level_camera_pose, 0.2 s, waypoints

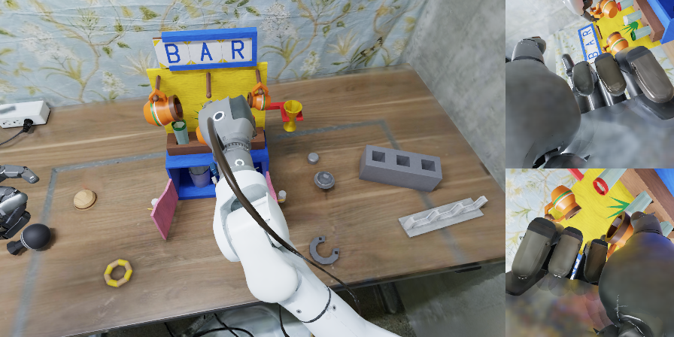R -58 492 443, 14 78 61, 4 61 -79, 41, tips -56 -135 236, -56 -190 238, -22 -139 139, -2 -145 133, 13 -153 127. L -319 393 242, 97 -18 14, -9 28 96, 27, tips -52 152 217, -52 189 218, -21 150 135, -3 156 125, 14 163 110. Camera 793, 0 82 58, 100 0 0
R485623361514578561504561421041t500500500i500500500m500500500r500500500l500500500 L420598311597482514491528596027t500500500i500500500m500500500r500500500l500500500

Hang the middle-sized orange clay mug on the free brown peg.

R485620362502582557492557418000 L420598311597482515491528596029i500499500
